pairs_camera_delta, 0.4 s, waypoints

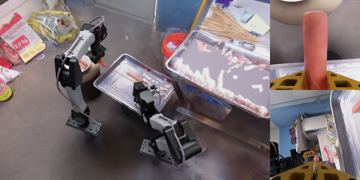R 5 -37 997, -30 -74 61, -12 66 74, 2. L -223 -177 1080, -10 43 90, 59 -70 40, 17. Camera 1208, 0 -56 -83

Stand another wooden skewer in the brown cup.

R: position x=+1 y=+0 z=+0 rotation rx=+0.0 ry=+0.2 rz=+0.3 grip=-2 | L: position x=-73 y=-48 z=+43 rotation rx=-0.2 ry=+1.5 rz=+1.6 grip=-5
